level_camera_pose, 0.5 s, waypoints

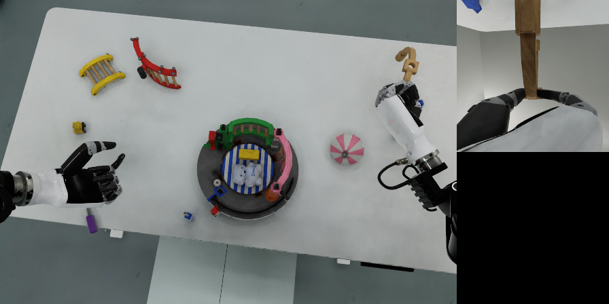R 377 686 361, 38 25 89, -92 1 40, 11, tips -25 139 199, -32 169 214, -39 127 163, -60 130 156, -82 134 150. L -222 625 193, 60 12 79, 11 97 -23, 36, tips 28 112 189, 30 183 200, 37 127 148, 58 132 142, 80 136 135. Camera 773, -1 96 29, 100 1 0
R594672340538525589408501540011t500500500i500500500m500500500r500500500l500500500 L444656298560512579511597477036t500500500i500500500m500500500r500500500l500500500

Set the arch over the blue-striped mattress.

R564652340508515599400503508000 L444656298560512579511597477039
